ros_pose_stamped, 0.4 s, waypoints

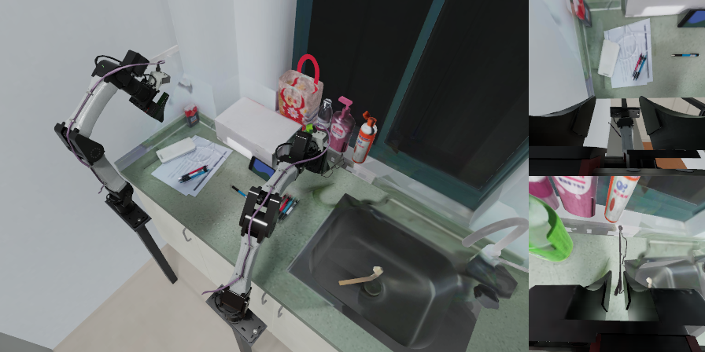R 606 -227 351, 85 -25 -46, -10 -94 33, 22. L 275 357 507, 50 2 -87, 0 -100 -3, 87. Camera -149 -566 1312, 46 40 -79, 65 -76 0
right_pose: {position: {x: 0.6057, y: -0.2271, z: 0.3506}, orientation: {x: 0.854, y: 0.042, z: 0.489, w: 0.171}}
right_gripper: {position: 0.0222}
left_pose: {position: {x: 0.2748, y: 0.3571, z: 0.5070}, orientation: {x: -0.967, y: 0.001, z: -0.256, w: 0.013}}
left_gripper: {position: 0.0867}

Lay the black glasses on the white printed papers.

right_pose: {position: {x: 0.5685, y: -0.1536, z: 0.3906}, orientation: {x: 0.836, y: 0.141, z: 0.523, w: 0.092}}
right_gripper: {position: 0.0000}
left_pose: {position: {x: 0.2747, y: 0.3571, z: 0.5075}, orientation: {x: -0.966, y: 0.003, z: -0.258, w: 0.009}}
left_gripper: {position: 0.0870}
